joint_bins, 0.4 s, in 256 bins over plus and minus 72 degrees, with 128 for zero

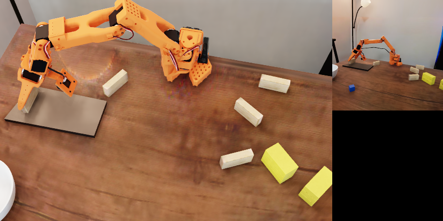R joints 68 44 -36 58 73, 125 -300 37, 13 -37 -92, -99 -5 -12, 62. Camera 529 74 700, -52 -11 -84, -21 98 0

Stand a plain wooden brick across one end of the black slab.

128 130 126 128 128 48
